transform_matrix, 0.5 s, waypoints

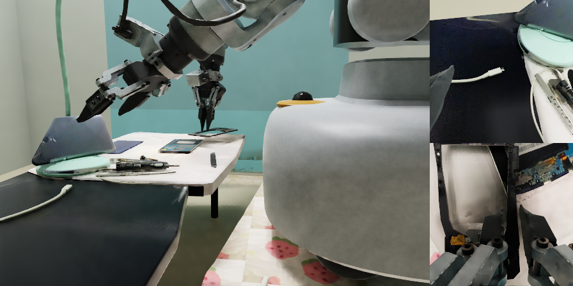R 335 -203 37, 7 16 -98, 92 -39 0, 14. L 413 219 112, 79 -11 -61, -16 -99 -2, 92. Camera 159 710 169, 16 -97 -18, -99 -16 -1
right matrix: 0.387 0.919 0.070 0.335 0.905 -0.393 0.163 -0.203 0.178 0.000 -0.984 0.037; gripper: 0.014
left matrix: 0.597 -0.155 0.787 0.413 -0.109 -0.988 -0.112 0.219 0.795 -0.019 -0.607 0.112; gripper: 0.092

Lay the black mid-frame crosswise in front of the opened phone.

right matrix: 0.043 0.999 0.005 0.317 0.983 -0.043 0.179 -0.180 0.179 -0.003 -0.984 0.033; gripper: 0.000
